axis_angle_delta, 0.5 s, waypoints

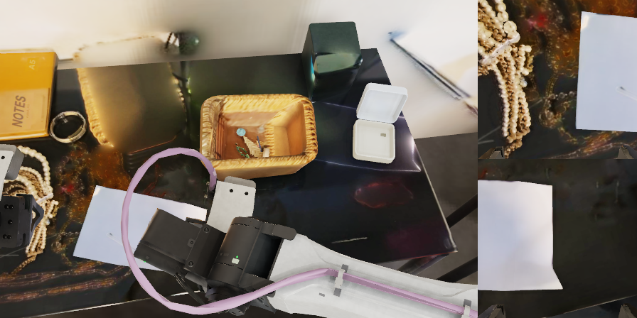R 194 -42 163, 48 1 -87, -24 -96 -14, 49. L 265 238 162, 41 -21 -89, -22 -97 13, 50. Camera -13 -18 834, 44 -10 -89, -12 -99 5

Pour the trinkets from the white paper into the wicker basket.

right position: -0.4 -0.5 0.1; rotation: -0.76 0.64 -0.05 1.1; gripper: 5.0
left position: -0.3 -0.4 0.1; rotation: -0.28 -0.24 -0.93 1.7; gripper: 5.0
